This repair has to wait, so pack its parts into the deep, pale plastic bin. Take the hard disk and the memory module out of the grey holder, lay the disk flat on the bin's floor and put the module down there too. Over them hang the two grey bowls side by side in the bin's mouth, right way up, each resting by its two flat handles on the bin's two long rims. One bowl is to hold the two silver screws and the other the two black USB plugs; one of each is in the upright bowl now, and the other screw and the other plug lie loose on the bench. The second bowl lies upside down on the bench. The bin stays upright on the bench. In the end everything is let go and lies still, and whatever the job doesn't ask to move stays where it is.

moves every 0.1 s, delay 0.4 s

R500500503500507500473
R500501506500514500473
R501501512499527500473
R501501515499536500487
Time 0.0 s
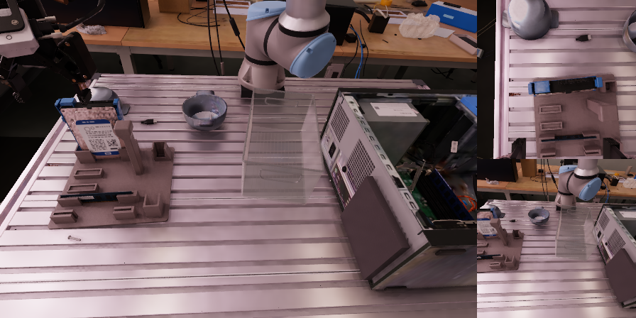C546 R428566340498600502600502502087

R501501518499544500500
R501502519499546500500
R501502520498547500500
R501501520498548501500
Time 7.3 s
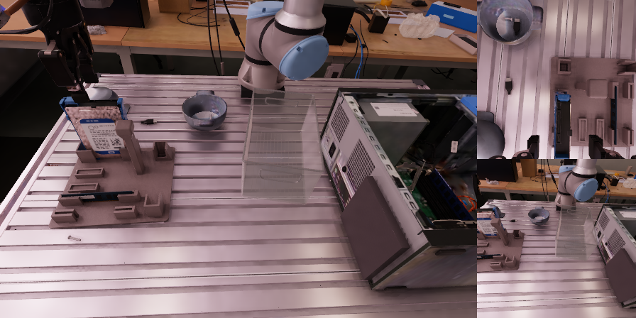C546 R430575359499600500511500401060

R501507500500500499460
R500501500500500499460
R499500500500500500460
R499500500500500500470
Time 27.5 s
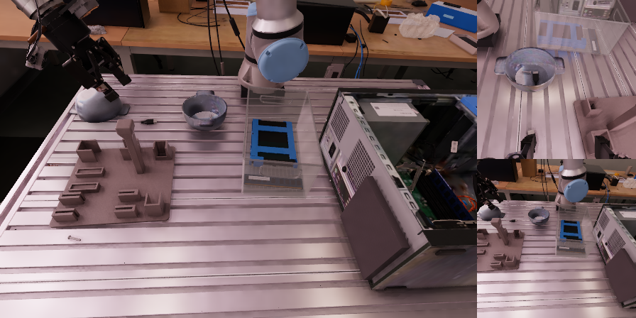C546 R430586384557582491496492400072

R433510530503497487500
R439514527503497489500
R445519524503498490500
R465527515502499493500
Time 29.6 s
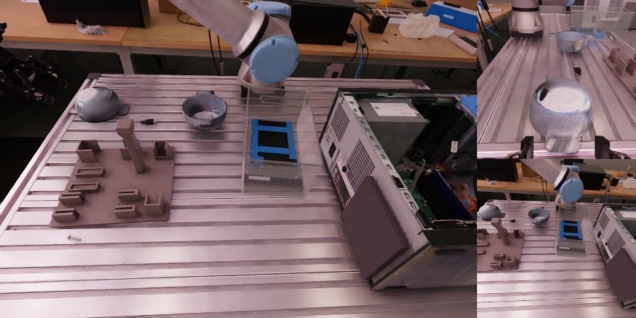C546 R385606405579561502502500400072

R504507499
R502507499
R500504499500500500460
R501503499500500499460
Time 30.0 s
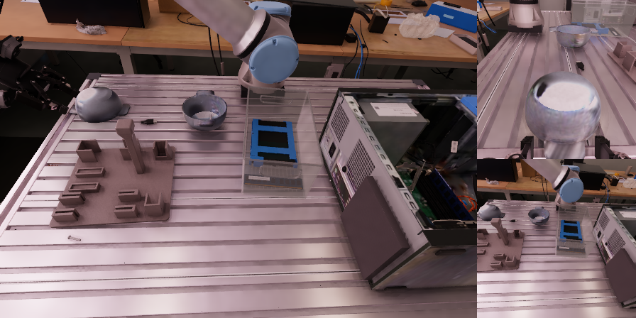C546 R389613405579561502502500400072

R500501499500500499460
R500500499500500500460
R500500499500500500460
R500500499500500500460
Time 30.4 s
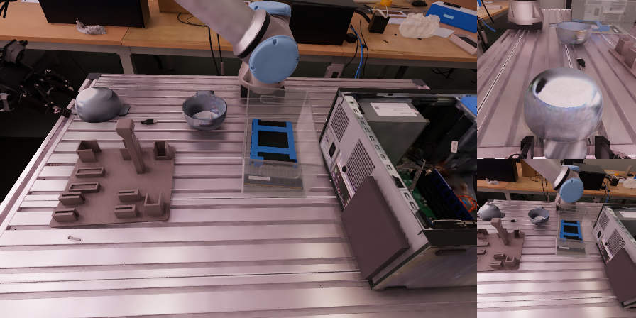C546 R390614405579561502502500400057

R500500499500500500460
R500500499
R501500500
R501489500497498498490
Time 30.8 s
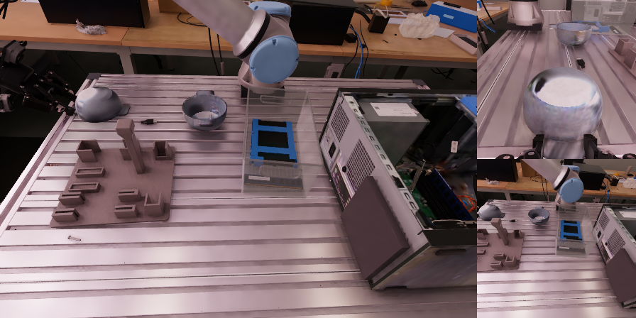C546 R390614405579561502502500400049

R501478500494496496490
R501462499486491493490
R502455499481487490490
R505457499472482488490
R508465499468479487490
R511476498463477487490
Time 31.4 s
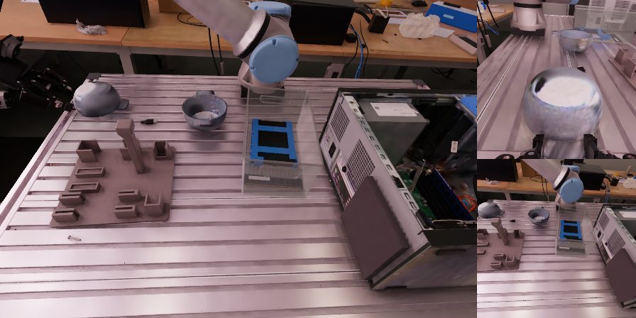C546 R390608404582558501507493401049

R512481497462476487490
R513485497460475487490
R512485497460475487490
R512486498460475487490
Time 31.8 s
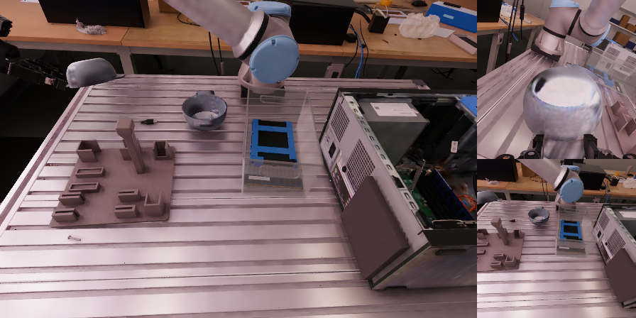C546 R393594404589545503526453416049

R512486498460476487490
R512488497459477486490
R511489497459478485490
R511493497459480483490
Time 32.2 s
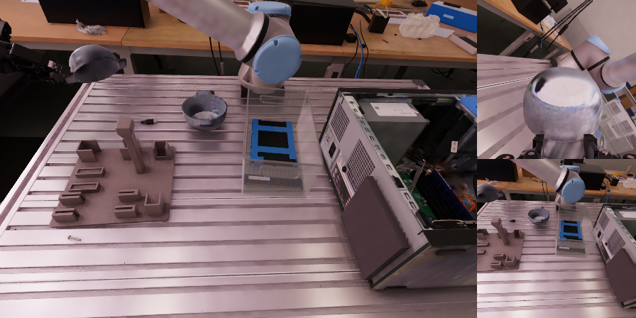C546 R397588403594533513535415461049

R512495498459481482490
R511499498459483479490
R511501498459483478490
R510503498459485477490
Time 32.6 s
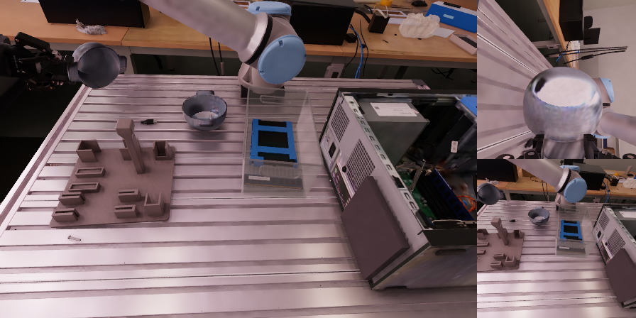C546 R401584402594525525521404518049

R511504498460485477490
R510505498460485476490
R510504498461485477490
R509504498465487479490
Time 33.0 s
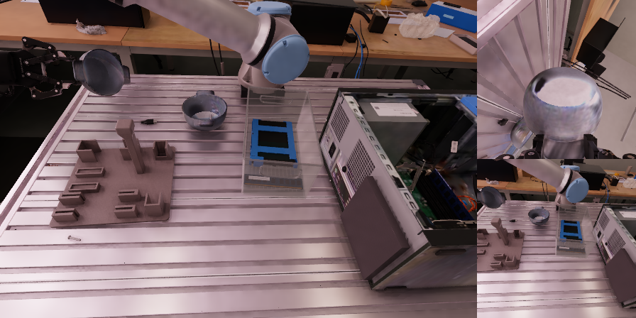C546 R405584401593515534487426566049

R508503499469489482490
R505503499478492488490
R503504500485494492490
R502507499493497496490
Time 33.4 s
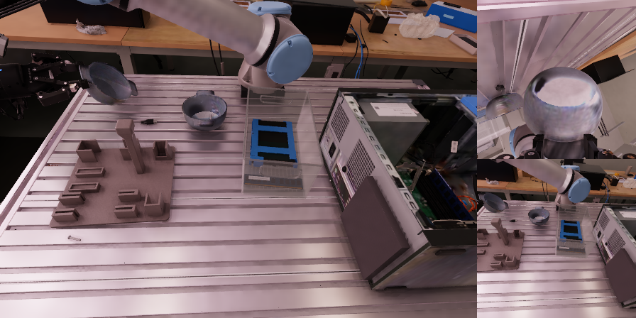C546 R409587400589507546457473587049

R501510500496498498490
R500507500499500500517
R500503500500500500517
R500500500500500500517
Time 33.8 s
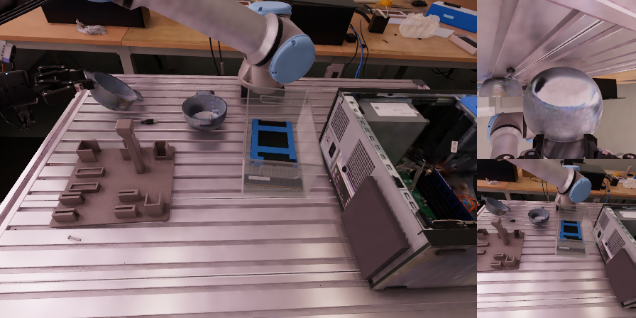C546 R410589400585507552448499586049

R500499500500500500514
hold
hold
hold
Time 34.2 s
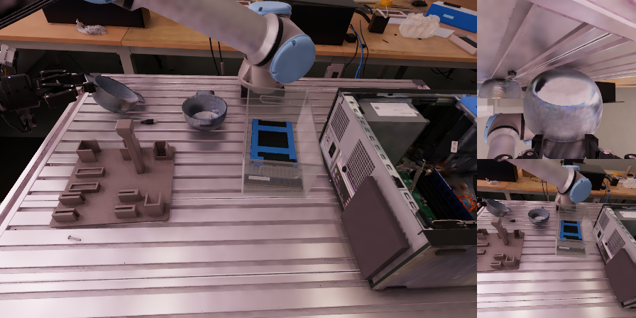C546 R410590400585507552448500586065

hold
hold
R502493500500500501470
R503487499499501503470
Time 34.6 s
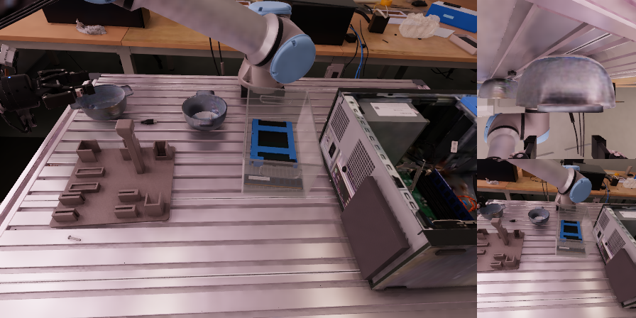C546 R410590400585507552448500585066

R511491498495502512470
R516501496492504520485
R523507495489505527500
R524509494489506529500
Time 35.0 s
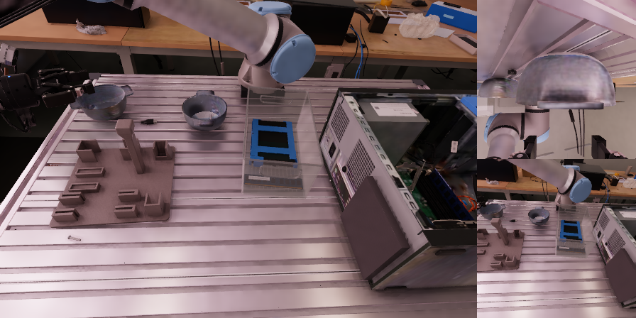C546 R411588400585508552448499586051

R526509494488505530500
R525509494488505530500
R525509494488505530500
R524509494488506530500
